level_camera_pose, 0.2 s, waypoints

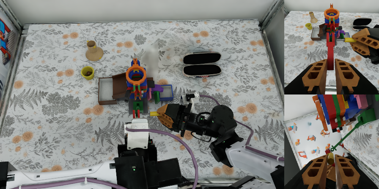R 52 671 241, -95 8 31, -1 96 -27, 14. L -21 658 166, -4 65 76, 100 0 5, 13. Camera 845, -1 91 42, 100 1 0
R513668310405508531499596473014 L495665291496565576600500505013

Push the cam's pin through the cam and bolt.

R513667311405508531499596474002 L495665291497565576600500505000
